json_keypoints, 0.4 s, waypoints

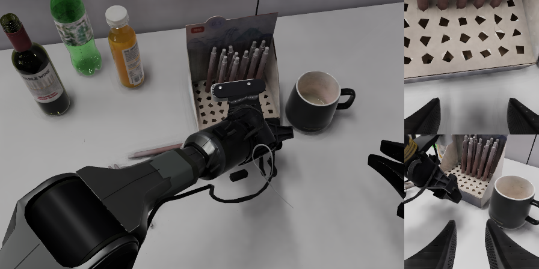R 244 -259 169, 74 57 -36, 61 -79 -1, 25. L 367 -96 48, 46 -18 -87, -9 -98 16, 59. Camera 13 38 697, 49 -7 -87, -13 -99 0
{"right": {"points": [155.3, -327.6, 212.6, 230.2, -241.3, 169.5, 257.6, -277.0, 169.2]}, "left": {"points": [311.5, -73.9, 152.0, 362.9, -134.5, 53.7, 370.2, -56.7, 41.4]}}

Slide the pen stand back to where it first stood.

{"right": {"points": [155.3, -327.5, 212.7, 230.3, -241.4, 169.5, 257.5, -276.9, 169.3]}, "left": {"points": [303.3, -94.9, 116.4, 383.0, -130.4, 24.7, 378.2, -50.1, 24.7]}}
